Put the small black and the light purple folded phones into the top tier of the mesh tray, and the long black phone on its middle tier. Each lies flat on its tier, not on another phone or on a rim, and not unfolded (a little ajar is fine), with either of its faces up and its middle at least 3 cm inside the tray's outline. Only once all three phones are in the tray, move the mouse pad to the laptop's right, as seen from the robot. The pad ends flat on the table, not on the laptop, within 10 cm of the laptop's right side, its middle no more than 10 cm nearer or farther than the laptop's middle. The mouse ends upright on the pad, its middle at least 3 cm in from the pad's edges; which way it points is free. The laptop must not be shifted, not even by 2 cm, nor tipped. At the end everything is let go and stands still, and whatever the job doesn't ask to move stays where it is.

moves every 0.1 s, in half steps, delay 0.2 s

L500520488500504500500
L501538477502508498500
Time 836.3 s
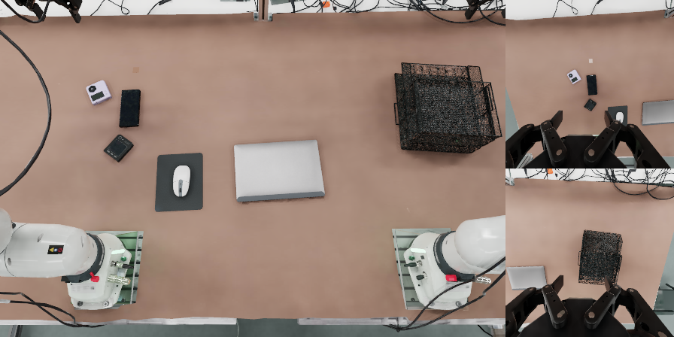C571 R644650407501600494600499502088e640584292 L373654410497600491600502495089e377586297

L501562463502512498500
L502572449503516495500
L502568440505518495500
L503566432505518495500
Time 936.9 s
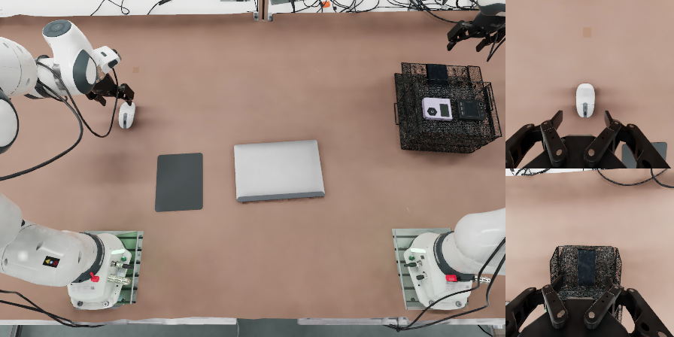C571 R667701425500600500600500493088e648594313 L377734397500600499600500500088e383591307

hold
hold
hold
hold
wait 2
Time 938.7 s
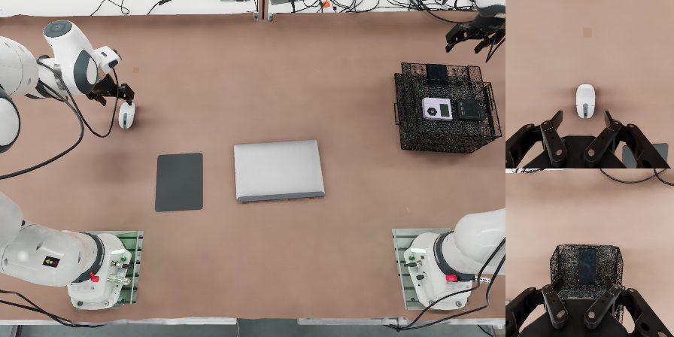C571 R664703424499600499600501494088e647593312 L377735397500600499600500500088e383591307

R412490457508486498500
R415490454508486498500
R411492453508484498500
R429492461507488496500
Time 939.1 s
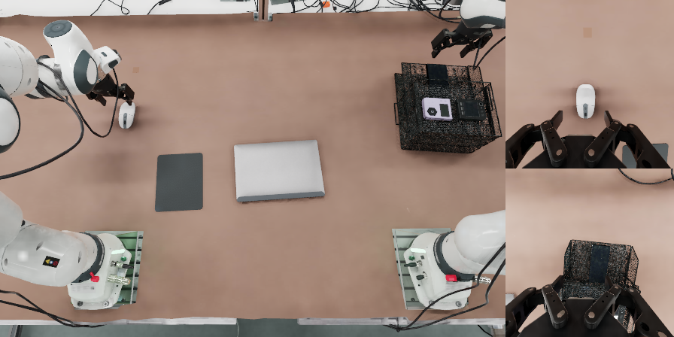C571 R651703419499600501600501502088e644590307 L377735397500600499600500500088e383591307

R427494462508486498500
R425494462510486498500
R416494460510484498500
R430494465508486498500
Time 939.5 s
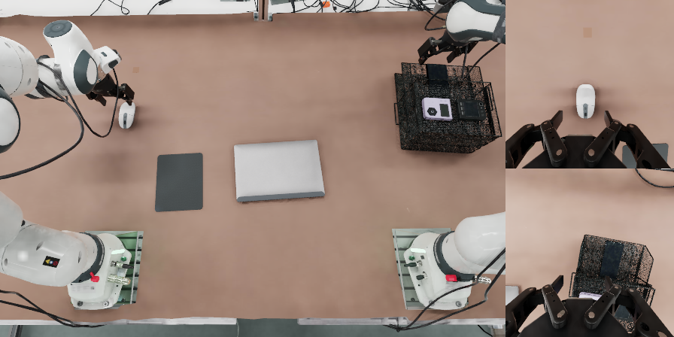C571 R640703413499600504600501510088e641587301 L377735397500600499600500500088e383591307

R427492464508486498500
R425492462508486498500
R416494460510484498500
R428494466508488498500
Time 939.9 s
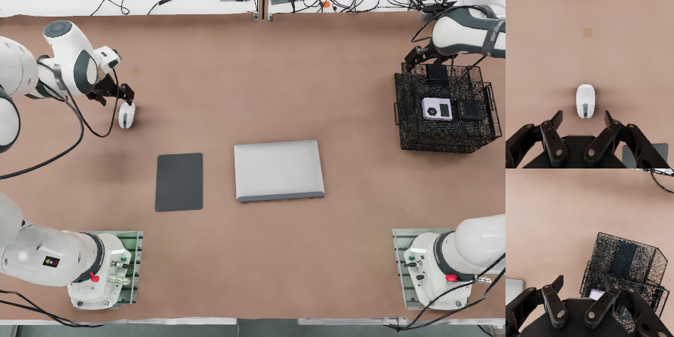C571 R629703408499600506598500517088e638585296 L377735397500600499600500500088e383591307

R425496464510488500500
R423496465510488500500
R414496460510486500500
R428496466508490500500
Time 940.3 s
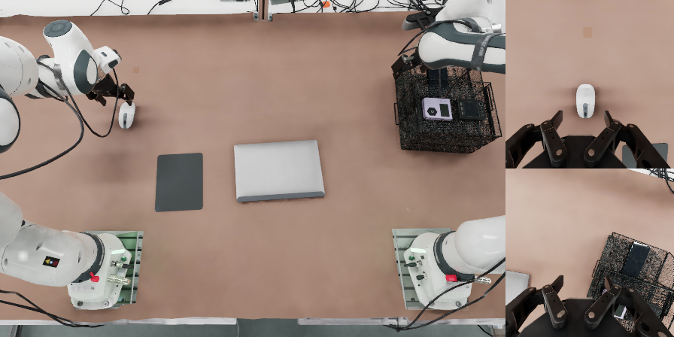C571 R618704403498600509597500526088e636584292 L377735397500600499600500500088e383591307

R423494465508490500500
R421496465509490502500
R412498461509488502500
R426496466509490502500
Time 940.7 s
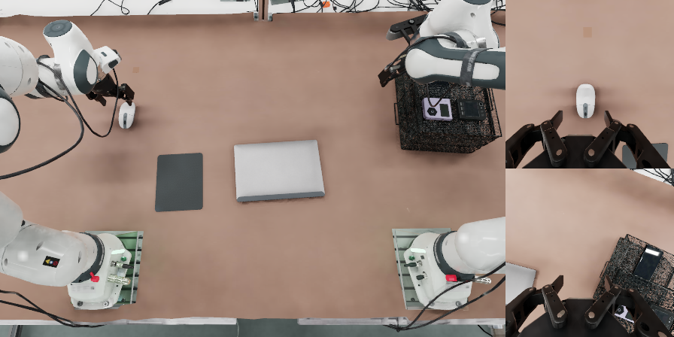C571 R607705398497599511594499533088e634583289 L377735397500600499600500500088e383591307

R424498467509490502500
R421498465509490502500
R412500461509488502500
R426498466509490502500
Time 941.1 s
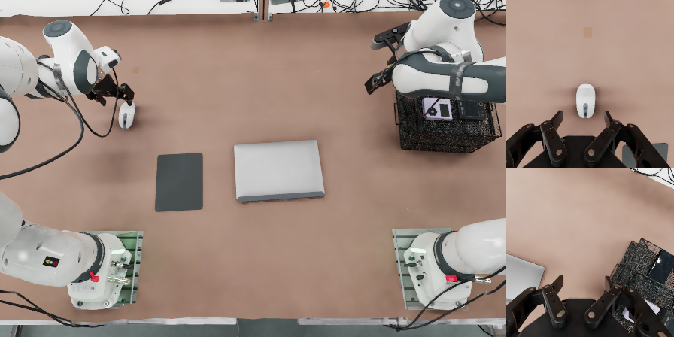C571 R596706393495599513591499540088e633583287 L377735397500600499600500500088e383591307

R423498465509490502500
R421498465509490502500
R412500461509488502500
R426498468509490502500
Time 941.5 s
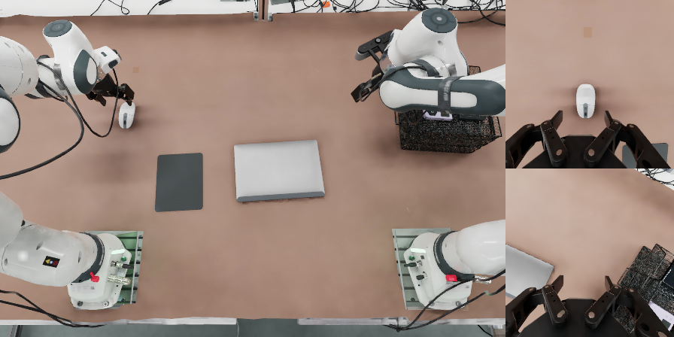C571 R585708388493599514588499547088e631583286 L377735397500600499600500500088e383591307

R424500467509490502500
R422502467509488502500
R413504463509486502500
R425502470509490502500
